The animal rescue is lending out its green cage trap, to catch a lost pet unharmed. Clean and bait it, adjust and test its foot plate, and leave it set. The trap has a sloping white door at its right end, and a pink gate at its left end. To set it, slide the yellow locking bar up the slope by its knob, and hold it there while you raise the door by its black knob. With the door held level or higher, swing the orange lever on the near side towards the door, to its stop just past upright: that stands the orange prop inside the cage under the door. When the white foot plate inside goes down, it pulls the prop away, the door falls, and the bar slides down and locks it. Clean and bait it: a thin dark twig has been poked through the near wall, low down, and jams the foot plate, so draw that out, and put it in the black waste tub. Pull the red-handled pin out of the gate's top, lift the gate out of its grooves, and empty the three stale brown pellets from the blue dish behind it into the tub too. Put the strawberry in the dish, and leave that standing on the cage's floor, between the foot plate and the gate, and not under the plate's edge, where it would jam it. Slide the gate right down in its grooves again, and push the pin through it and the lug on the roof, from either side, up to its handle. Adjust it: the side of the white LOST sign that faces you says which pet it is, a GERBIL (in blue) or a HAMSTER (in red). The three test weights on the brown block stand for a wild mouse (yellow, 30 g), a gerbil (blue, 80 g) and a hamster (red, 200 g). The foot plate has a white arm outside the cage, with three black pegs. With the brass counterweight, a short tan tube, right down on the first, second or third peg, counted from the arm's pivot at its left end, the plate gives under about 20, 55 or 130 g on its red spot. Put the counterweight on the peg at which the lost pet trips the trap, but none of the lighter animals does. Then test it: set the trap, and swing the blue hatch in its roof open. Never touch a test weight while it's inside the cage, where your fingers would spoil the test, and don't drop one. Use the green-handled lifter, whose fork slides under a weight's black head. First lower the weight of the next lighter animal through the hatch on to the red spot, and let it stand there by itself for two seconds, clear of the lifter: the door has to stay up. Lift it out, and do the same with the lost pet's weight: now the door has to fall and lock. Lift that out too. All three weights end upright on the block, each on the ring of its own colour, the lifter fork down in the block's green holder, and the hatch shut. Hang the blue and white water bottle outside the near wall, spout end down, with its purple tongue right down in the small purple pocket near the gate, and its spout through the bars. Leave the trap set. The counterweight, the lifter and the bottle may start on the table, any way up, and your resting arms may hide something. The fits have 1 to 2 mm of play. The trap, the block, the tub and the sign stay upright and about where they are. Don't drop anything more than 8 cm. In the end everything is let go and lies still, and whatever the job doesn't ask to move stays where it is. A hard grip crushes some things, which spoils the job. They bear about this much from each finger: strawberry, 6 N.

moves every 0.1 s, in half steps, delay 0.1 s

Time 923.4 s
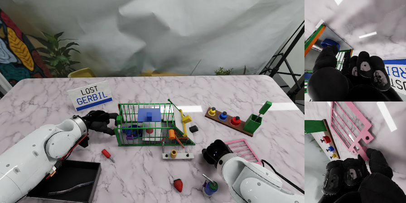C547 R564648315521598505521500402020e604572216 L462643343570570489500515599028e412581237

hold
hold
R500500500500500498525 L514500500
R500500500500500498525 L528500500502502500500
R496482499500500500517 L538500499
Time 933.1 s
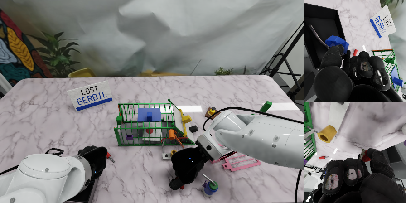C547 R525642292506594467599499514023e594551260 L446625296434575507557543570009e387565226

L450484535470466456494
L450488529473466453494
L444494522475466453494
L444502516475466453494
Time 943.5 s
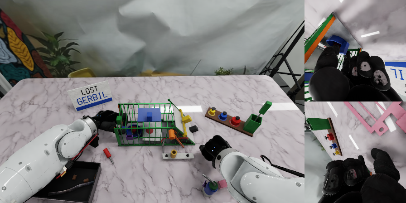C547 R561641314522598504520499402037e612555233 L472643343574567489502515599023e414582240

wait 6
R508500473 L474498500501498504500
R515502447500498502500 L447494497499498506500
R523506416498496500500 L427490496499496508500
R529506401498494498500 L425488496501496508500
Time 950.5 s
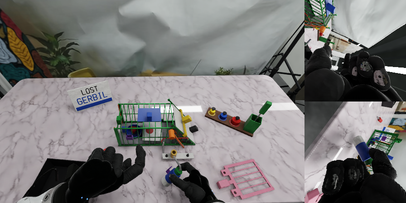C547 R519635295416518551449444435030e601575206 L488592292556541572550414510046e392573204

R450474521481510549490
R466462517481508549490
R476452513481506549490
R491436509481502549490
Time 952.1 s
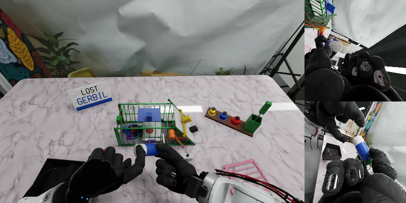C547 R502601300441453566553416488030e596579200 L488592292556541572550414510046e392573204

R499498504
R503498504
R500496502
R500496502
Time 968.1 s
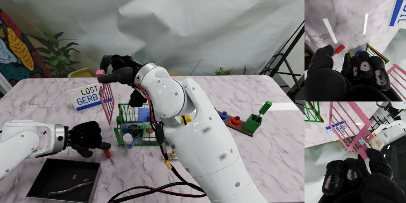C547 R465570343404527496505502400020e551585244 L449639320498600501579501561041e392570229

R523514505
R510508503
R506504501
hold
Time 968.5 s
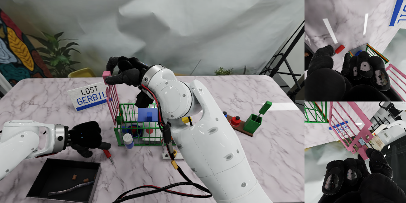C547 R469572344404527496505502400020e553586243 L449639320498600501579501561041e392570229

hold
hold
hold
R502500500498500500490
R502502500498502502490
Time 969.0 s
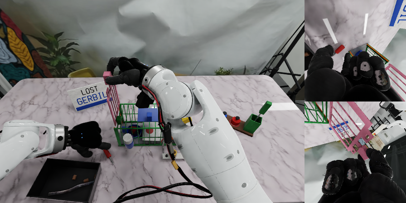C547 R469572344404527496504502400020e553586243 L449639320498600501579501561041e392570229

R500508500
R500514500
R498516500
R498518498
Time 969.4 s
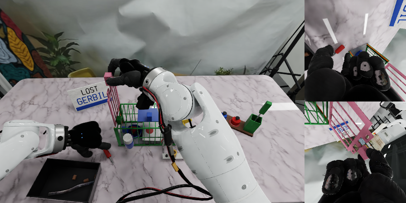C547 R469573344403526497504502400020e553586242 L449639320498600501579501561041e392570229

R498518498
R498518498
R498512500
R498508500
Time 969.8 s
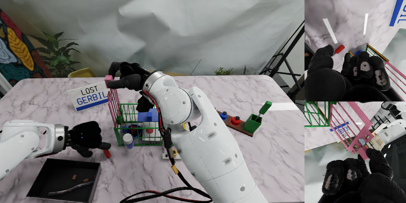C547 R469576344403526497503501400020e553587241 L449639320498600501579501561041e392570229

hold
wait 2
R498524498
R498548498
R500564498
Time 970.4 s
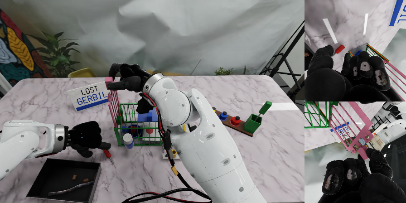C547 R469579344403526497503502400020e553587241 L449639320498600501579501561041e392570229

R500566498
R500564498
R500562498
R500540498
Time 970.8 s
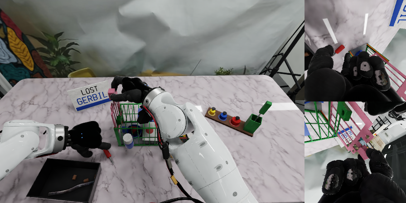C547 R469591344403526497503502400020e553588239 L449639320498600501579501561041e392570229

R500534498
R498534498
R498538498500500500490
R498526498
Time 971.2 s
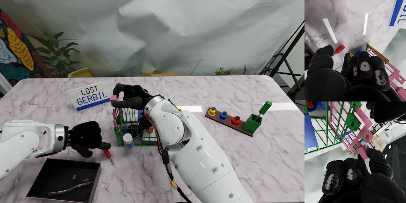C547 R469598344403526497503502400020e553588238 L449639320498600501579501561041e392570229

R498520498
R498516498
R498516498
R498516498502500500490
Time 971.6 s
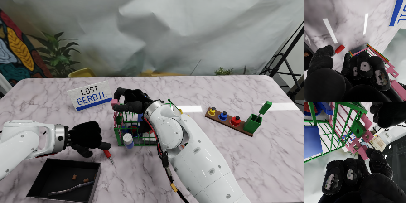C547 R469602344403526497503502400020e553588238 L449639320498600501579501561041e392570229

R498516498
R498516498
R498508498
R498504498
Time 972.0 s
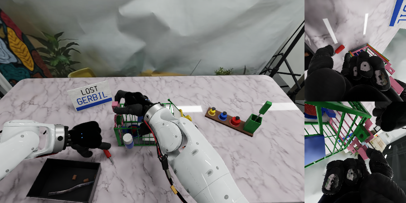C547 R469605344403526498503503400020e553588237 L449639320498600501579501561041e392570229

hold
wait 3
R498504500
R498510500
R498510500
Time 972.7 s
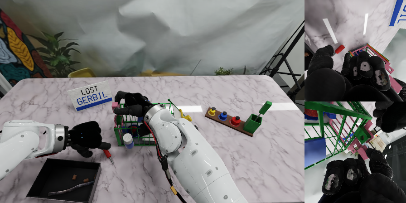C547 R469606344403526498503503400020e552588237 L449639320498600501579501561041e392570229

R498504500
hold
hold
hold
R500502500500500500524 L514506502
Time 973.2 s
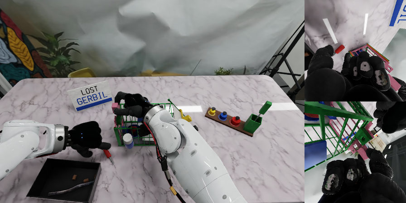C547 R469606344403526498503503400020e552588238 L449639320498600501579501561041e393570229

R500502500500500500524 L531514504
R508486499500500500515 L539516505
R518468500 L537514503
R525462503 L521508503
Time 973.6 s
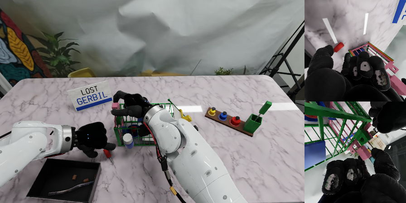C547 R469605343404526497504503400037e553588237 L454641320498600501579501561041e395572230

R525468503 L510504501
R514482502
R508494503
R506500503
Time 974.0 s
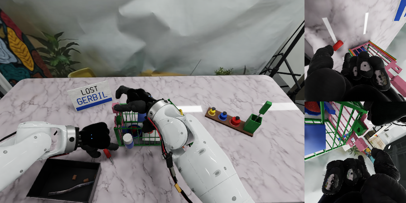C547 R472600343403526497504503400037e555589237 L455641321499600501580501561041e396573231

R506500501
R506500501
R506498503
R505498503
hold
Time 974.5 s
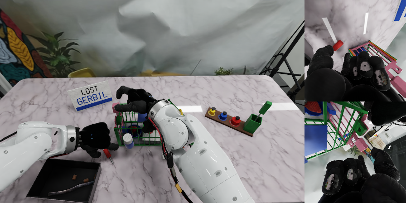C547 R472600343403526497503503400037e555589237 L456641321499600501579501561041e396573231

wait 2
L498518500502498498500
L498534500
L497546494
L499546496500498500500
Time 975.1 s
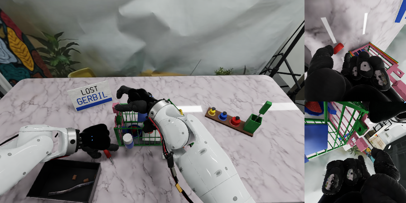C547 R473600344403526498503503400037e555589237 L455646321499600502579499561041e397574231

L500528498500498500467
L502510498498500500467
L502500498500500500490
hold
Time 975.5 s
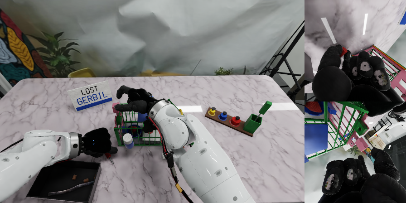C547 R473600344403526498503503400037e555589237 L455650321499600502578500562014e399575231

hold
hold
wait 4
R526498498501500490500 L500476500
R552496499503498479500 L500450502502498498490
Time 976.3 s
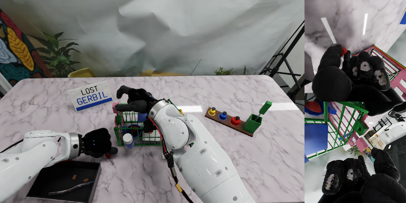C547 R473600343404527497503503400037e556589237 L455650320499600502578500562014e398575231

R589496500508496467500 L497442506511492492490
R611500499508496458500 L493452507517484490490
R627502501508496456500 L488462504524476483490
R629506498508496456500 L489462506529472478490
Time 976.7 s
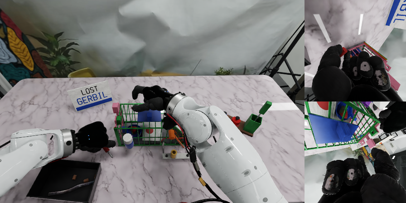C547 R490600343413548496507505400037e568587236 L454639323505599512572489568014e395573225

R631512498506496457500 L486466502529470478490
R629514496504496459500 L490466499531470478490
R629516496503498463500 L490464501531470476490
R628516494501498465500 L492464501531470476490
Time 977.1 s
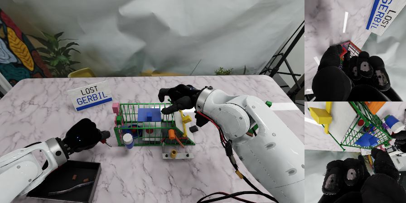C547 R516602342430571495512505401037e584582235 L451630326515592537552461576014e394575214

R630516492500496470500 L493462505531470476490
R630514492498496474500 L495464505531470474490
R630512494497498478500 L495464507533470473490
R632510494497498480500 L493464509533468475490
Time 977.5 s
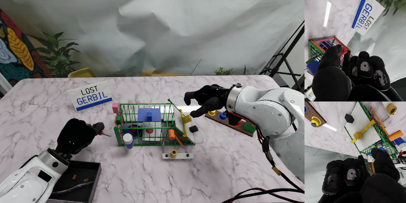C547 R540604341445583493516503401037e596575232 L449621327519577561527436572014e399579206

R622506493500500482500 L493468509529470476490
R614502494500500484500 L495470509525474478490
R582502493499498490500 L497480508518480483490
R560502496497500492500 L499484506513486488490
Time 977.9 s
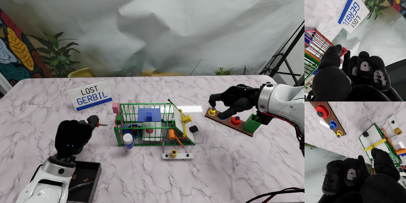C547 R562605340455589492518501402037e604568229 L447614329516560578504421561014e409585203

R528504496 L499492504507492493490
R510502499 L498496502
L500500502
hold
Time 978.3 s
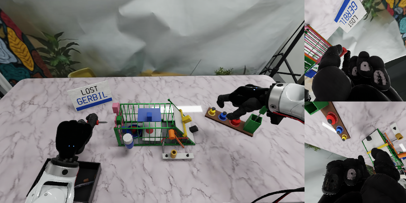C547 R568605339457590491518499402037e606566229 L447613329514556581497418557014e412587203

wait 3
L506504511500502502490
L511510521501506504490
L515510524501506504490
L515510522
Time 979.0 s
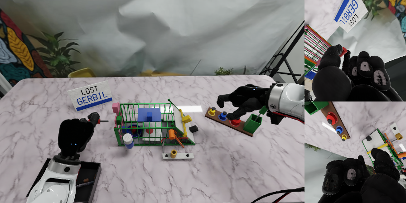C547 R568605339457590491518499402037e606566229 L448614332515556581500418557014e413588205

L518506514
L519504505500502500490
L512502502
L504500501
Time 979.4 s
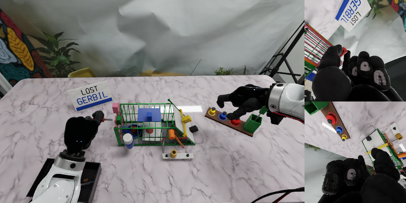C547 R568605339457590491518499402037e606566229 L450615334515556581501418557014e415589208

hold
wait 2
L508500499
L514500500
L516500500
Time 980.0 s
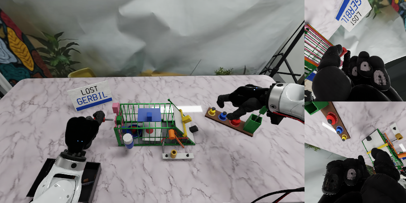C547 R568605339457590491518499402037e606566229 L451615335515556581501418557014e415589208

L516498500
L516500500
L514498500
L516498502
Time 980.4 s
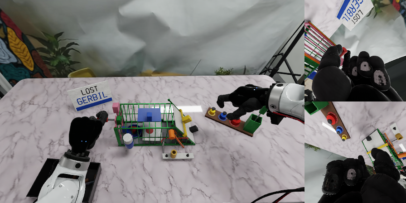C547 R568605339457590491518499402037e606566229 L454615335515556581501418557014e417590209

L516500502
L516500500
L516500500
L516500500
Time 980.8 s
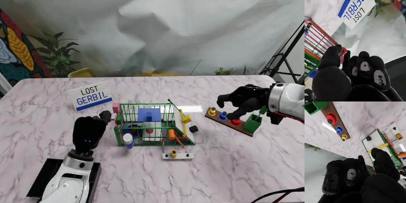C547 R568605339457590491518499402037e606566229 L457615335515556581501418557014e418590209

L516500500
L514500500
L514500502
L514500502
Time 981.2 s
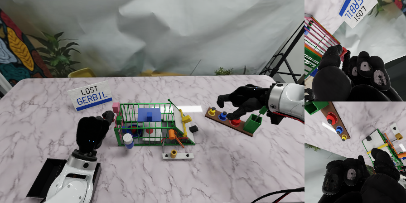C547 R568605339457590491518499402037e606566229 L459615335515556581501418557014e419591209

L508500501
hold
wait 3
R489528506501506506500 L502498500500502500525
R475554511501512510500 L502498500500502500525
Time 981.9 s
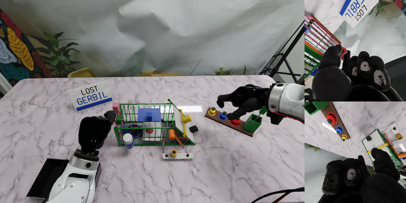C547 R568605340456590492517500401037e605567229 L460615335515556581501418557014e419591209

R457592512498518514500 L499486480500502500518
R446608516497522519500 L493472461
R440616516497522521500 L518460467488502504500
R442612516497522521500 L544454482481504507500
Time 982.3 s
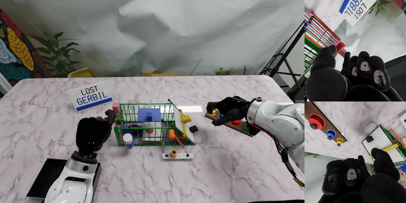C547 R560622343447585499503501400037e598575229 L461612331516558580502419558032e417590207

R455586510496518515500 L585444502470510502500
R467562507497512510500 L605452516458510502500
R485528506501506506500 L617454528455508498500
R494512501 L618460534455504494500
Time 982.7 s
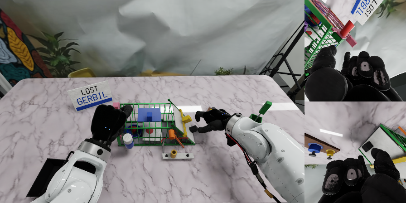C547 R552637345439579504493499400037e589581230 L477606332516578560507438578032e419590210

L620478538453502492500
L625484541454500490500
L627502541456498490500
L629510539458498490500
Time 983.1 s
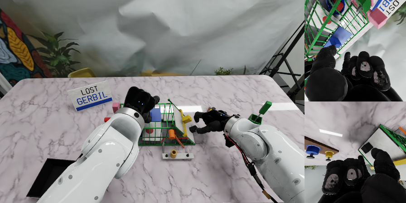C547 R552638346439579504492499400037e588581230 L499605338520594529505469595032e437592227

L626526533463496493500
L623534529467494494500
L614542521477494495500
L605542514483494496500
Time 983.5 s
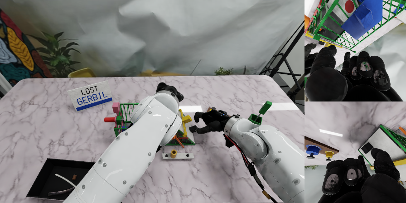C547 R552638346439579504492500400037e588581230 L522612344523597506500493600032e458586241

L575538506490494499500
L553526501494496499500e526470529
L526512500e505486520
L503504504
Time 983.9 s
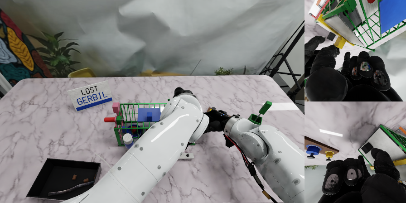C547 R552638346439579505492500400037e588581230 L536619345525597500497500600033e469579247

L496502503
L496504501
L496504501
L496504501
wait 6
L504516499
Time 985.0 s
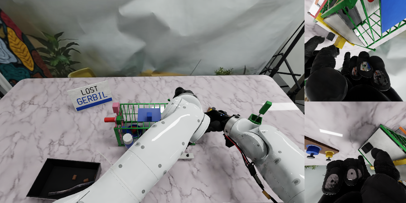C547 R552638346439579505492500400037e588581230 L536619345524597501497500600033e469579248

L506532497
L509540495
L511540494500502502500
L509522495500502502473e497494510
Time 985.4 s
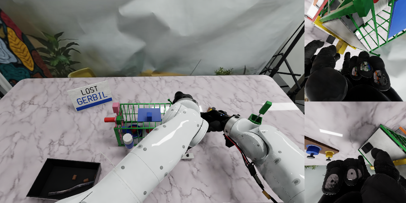C547 R552638346439579505492500400037e588581230 L537625345524597501497500600033e469578248

L506506497500500502473e493496511
L501494504502500502490
L499496504500500500495
L499496504500500500495
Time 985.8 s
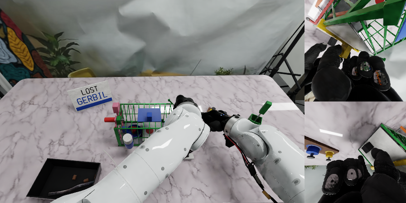C547 R552638346439579505492500400037e588581230 L538628344524597500497501600015e469578249

L499494504502500500495
L500496502
L500496502
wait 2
L486478500
L470458500
R492512501 L462448499
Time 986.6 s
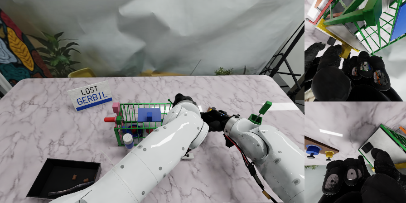C547 R552638346439579505492500400037e588581230 L536625344523597501496500600015e467579249

R484524502 L462446499
R476532501 L466450501e461506507
R476530501498502500500 L468454500e465504511
R486518500498502500468 L480472501
